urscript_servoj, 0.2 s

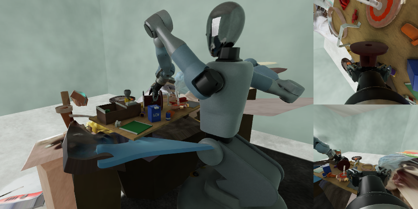R joints -122 54 122 120 67 -34 -53, 301 -464 876, 90 34 -26, 35 -94 0, 104. L joints 101 84 -74 -106 -53 37 21, 544 -10 703, 60 -3 -80, -66 56 -51, 103. Camera -327 901 1052, 63 -72 -29, -75 -66 -1
servoj([-2.1229, 0.9461, 2.1282, 2.0868, 1.1615, -0.5995, -0.9262]) # right
rq_move(0) # right
servoj([1.7560, 1.4636, -1.2889, -1.8545, -0.9244, 0.6539, 0.3715]) # left
rq_move(0) # left

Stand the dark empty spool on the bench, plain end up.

servoj([1.7827, 1.4739, -1.2786, -1.8357, -0.9169, 0.6500, 0.3597]) # left
rq_move(1) # left
